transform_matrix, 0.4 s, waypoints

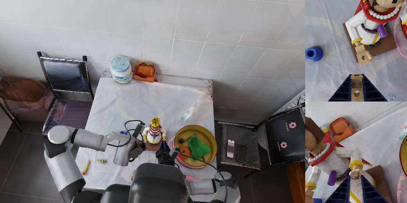R 389 -54 146, 97 15 -21, 3 -86 -51, 19. L 353 89 197, 45 -14 -88, -31 -95 0, 17. Camera 28 0 1264, 49 3 -87, 11 -99 2
right matrix: 0.259 0.027 0.966 0.389 -0.487 -0.860 0.155 -0.054 0.834 -0.510 -0.209 0.146; gripper: 0.019
left matrix: 0.837 -0.311 0.451 0.353 -0.275 -0.950 -0.144 0.089 0.473 -0.003 -0.881 0.197; gripper: 0.017

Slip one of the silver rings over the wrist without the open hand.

right matrix: 0.255 0.026 0.966 0.394 -0.486 -0.861 0.152 -0.056 0.836 -0.508 -0.207 0.146; gripper: 0.015
left gripper: 0.000
